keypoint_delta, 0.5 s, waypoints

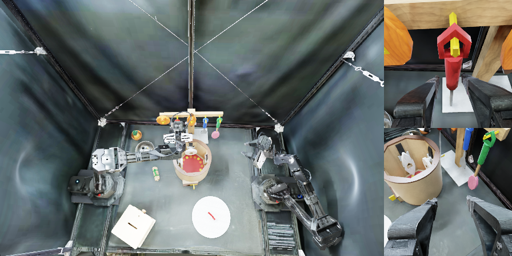R 266 940 353, -74 52 43, 50 -1 87, 38. L -72 1041 509, -7 50 86, 100 4 6, 29. Camera 1252, 1 90 44, 100 -1 0

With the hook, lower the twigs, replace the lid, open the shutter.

R497503502497498494495502494 L498488510518502495509508498
